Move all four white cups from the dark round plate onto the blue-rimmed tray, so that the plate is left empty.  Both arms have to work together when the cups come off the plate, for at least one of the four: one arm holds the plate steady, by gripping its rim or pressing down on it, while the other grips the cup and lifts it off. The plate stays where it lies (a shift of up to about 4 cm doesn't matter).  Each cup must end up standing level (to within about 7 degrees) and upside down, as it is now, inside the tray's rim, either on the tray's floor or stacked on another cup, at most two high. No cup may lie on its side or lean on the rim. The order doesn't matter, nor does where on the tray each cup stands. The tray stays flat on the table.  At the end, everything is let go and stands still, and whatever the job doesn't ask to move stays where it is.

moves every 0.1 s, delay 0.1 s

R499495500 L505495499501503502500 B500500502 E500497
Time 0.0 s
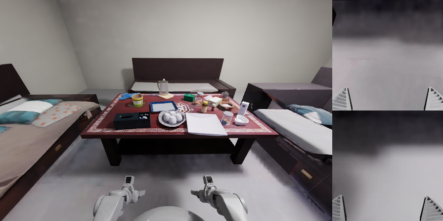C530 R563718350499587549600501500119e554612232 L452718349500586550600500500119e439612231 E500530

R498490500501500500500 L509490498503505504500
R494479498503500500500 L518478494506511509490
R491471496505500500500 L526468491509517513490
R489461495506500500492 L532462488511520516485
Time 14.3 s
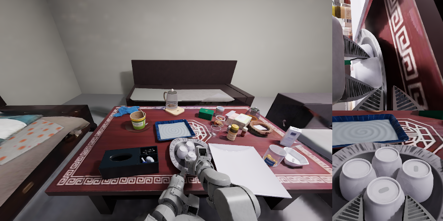C529 R541644365500563578600500499062e541603219 L528647346539542582482591462011e419602256 E500530

R500493499500500500500
R500486499501500500500
R500468500504500500500
R501454500506500499500
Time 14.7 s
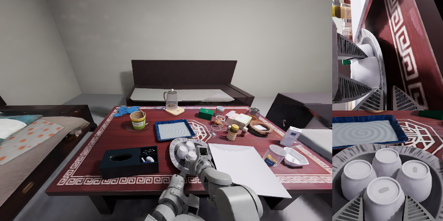C529 R541641365500563578600501499062e541603220 L528647347539542582482591462011e419602256 E500530

R498455508506500499500
R495462516506499500500
R488474533504497500500
R481484545502496500500
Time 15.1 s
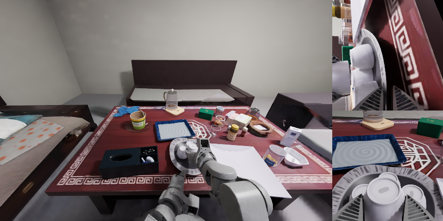C529 R539627368500558582600500501062e540604225 L528647347539542582482591462011e419602256 E500530

R477490557501495500500
R475492563502494501500
R474492565502494501500
R474491565502494500500
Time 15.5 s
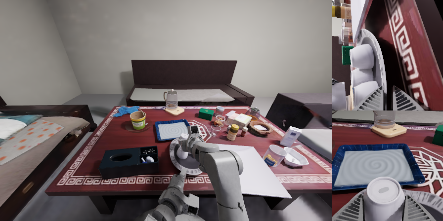C529 R529626392493558581600500509062e539605250 L528647347539542582482591462011e419602256 E500530

R473493565502494500500
R474496565502494500500
R474502564502494501500
R474505564502494501500
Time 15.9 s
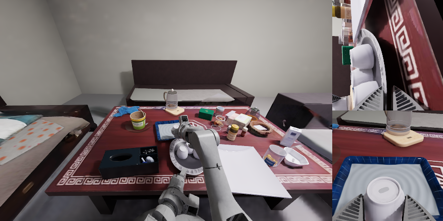C529 R518629417486557581598500518062e539600271 L528647347539542582482591462011e419602256 E500530

R476510560501494500500e508479549
R478512557501494500500e509476547
R486511548502496499500
R485507539502496500500
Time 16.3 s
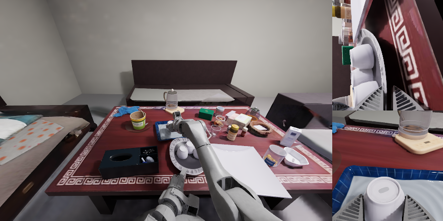C529 R511636436480558579597500524061e541593286 L528647347539542582482591462011e419602256 E500530

R487503526502497500500
R491498518
R493496509
R495494504e504498504
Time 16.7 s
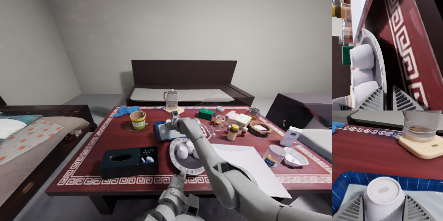C529 R508640445478557579596499527061e541587294 L528647347539542582482591462011e419602256 E500530

R496494502e504500502
R501494503
R499494503
R499494503
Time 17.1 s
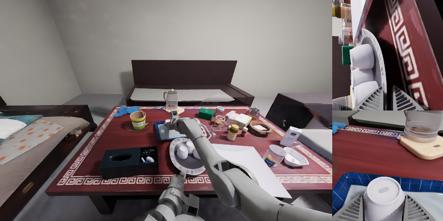C529 R507639445478557579596500527061e541586295 L528647347539542582482591462011e419602256 E500530

R500495502
R500498501
hold
hold
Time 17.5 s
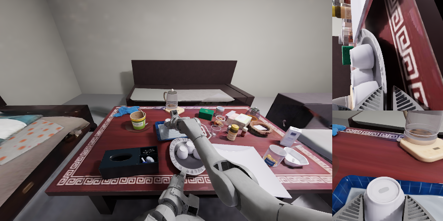C529 R507638446478556580596500527061e541586295 L528647347539542582482591462011e419602256 E500530

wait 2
R499506499
R499511499
R499515498
R499516498
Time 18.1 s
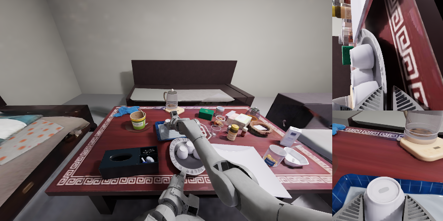C529 R507641446478556580596499527061e541586295 L528647347539542582482591462011e419602256 E500530

R499511498499499500523
R498506498499499500522
R500502499500500500513
hold
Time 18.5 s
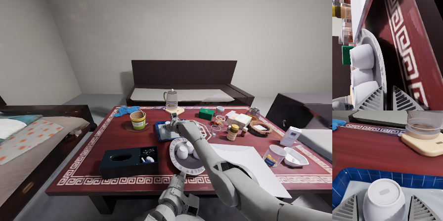C529 R506644445477556579596500528082e541587295 L528647347539542582482591462011e419602256 E500530

hold
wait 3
R501495495
R502489491
R508480477
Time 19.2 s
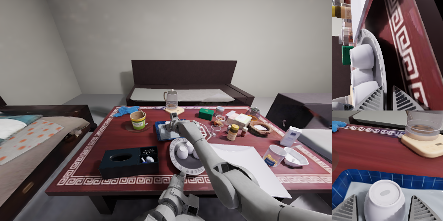C529 R506641444477556580596500528082e542589292 L528647347539542582482591462011e419602256 E500530

R512473465
R516473452499501500500
R520476445499502500500
R528485443
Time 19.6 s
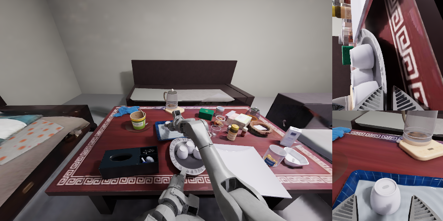C529 R511628427478555580596499527082e545597281 L528647347539542582482591462011e419602256 E500530

R536493443499503500500
R540501443499503500500
R540505444
R541508444498501500500
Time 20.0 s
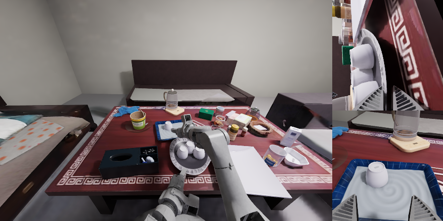C529 R526625406480555581597499524082e552606263 L528647347539542582482591462011e419602256 E500530

R541508444498502500500
R540508444
R539508444e529505445
R538508445499501500500
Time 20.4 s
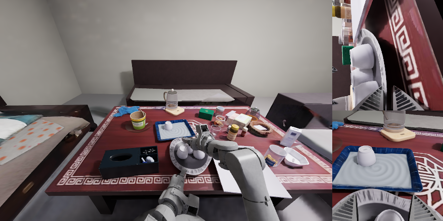C529 R543626384482556581598500522082e561609244 L528647347539542582482591462011e419602256 E500530

R537507448
R529507456499501500500
R523506463
R514504475
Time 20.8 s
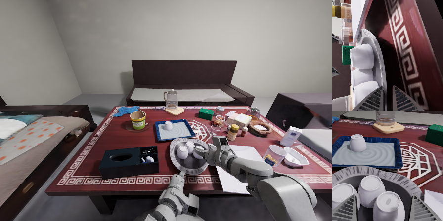C529 R555627369484556581598499520082e567608227 L528647347539542582482591462011e419602256 E500530

R508503484
R503501492e508497492
R501500497e507499497
R503500500
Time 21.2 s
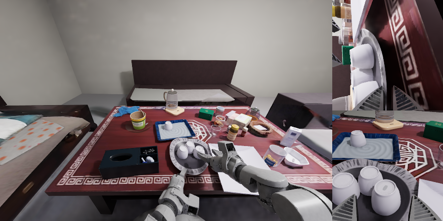C529 R557628363483556581598500520082e570606220 L528647347539542582482591462011e419602256 E500530

hold
hold
hold
hold
hold
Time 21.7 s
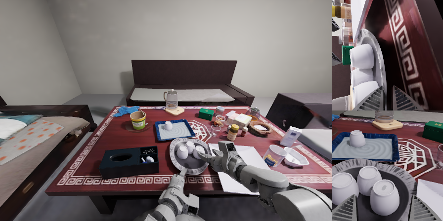C529 R558628363483556581598500520082e571607220 L528647347539542582482591462011e419602256 E500530

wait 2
R499505504499501499500
R498511509498501499500
R496521518497500497500
R496528525496500496500
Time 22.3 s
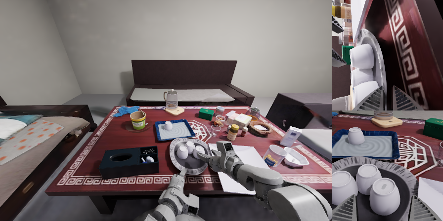C529 R557633367485559580598499520082e570607224 L528647347539542582482591462011e419602256 E500530

R496526525497500497500
R498521523498500498500
R498514517
R499509512
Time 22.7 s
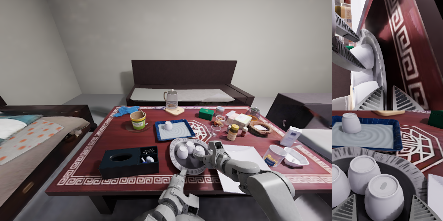C529 R556643375486562577598497520082e570609231 L528647347539542582482591462011e419602256 E500530

R499505507501500499495
R499502505501500499495
R499500503500500499492
R499500501500500499492e505500502
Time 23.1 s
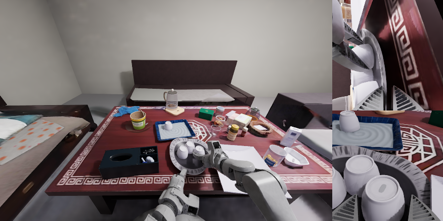C529 R556645376486562577598497520076e570609233 L528647347539542582482591462011e419602256 E500530

R499500500500500500492e505500500
R498500500500500500492
R499500500500500500492
R499500500500500500492
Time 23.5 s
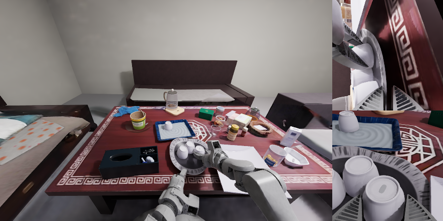C529 R556645377487562577598496520063e571609233 L528647347539542582482591462011e419602256 E500530

R499500500500500500492
R499500500500500500495
R499492500501500500495
R499485499501500501506
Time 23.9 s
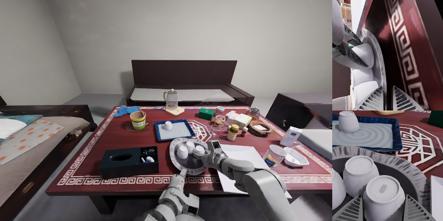C529 R555644377487562577598496520062e571609233 L528647347539542582482591462011e419602256 E500530

R500468499503500502500
R502454500504500503500
R498456509504500503500
R494464518504500503500
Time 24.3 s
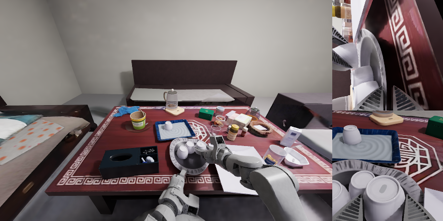C529 R555631377485559580598498520062e570610238 L528647347539542582482591462011e419602256 E500530

R489477536503501502500
R486486549
R483492560e491494559
R483493566e491490560
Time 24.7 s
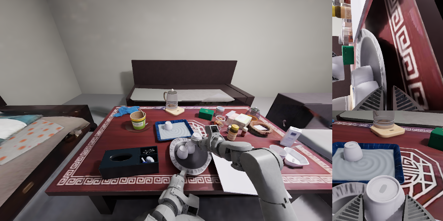C529 R550626391485557581598500519062e566609252 L528647347539542582482591462011e419602256 E500530

R480494568501501501500
R481496568502502501500
R481501567
R481507566501502500500
